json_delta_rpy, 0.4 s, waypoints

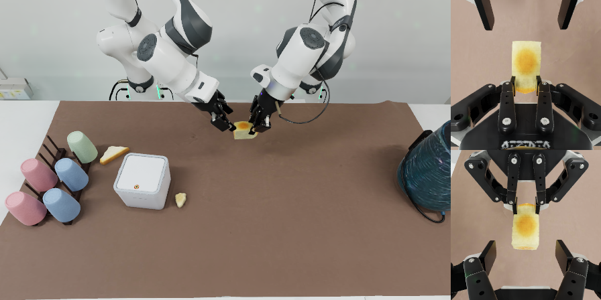R 465 -3 237, -6 62 -78, 100 9 0, 73. L 460 65 194, 3 -34 -94, -100 -8 0, 31. Camera 1057 -55 879, -59 4 -80, 2 100 3

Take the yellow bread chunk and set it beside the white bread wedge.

{"right": {"position": {"x": -3.4, "y": 28.7, "z": -43.1}, "rotation": {"roll": -0.2, "pitch": 0.2, "yaw": 0.1}, "grip": 0.82}, "left": {"position": {"x": 0.0, "y": 0.0, "z": -0.2}, "grip": 0.00}}
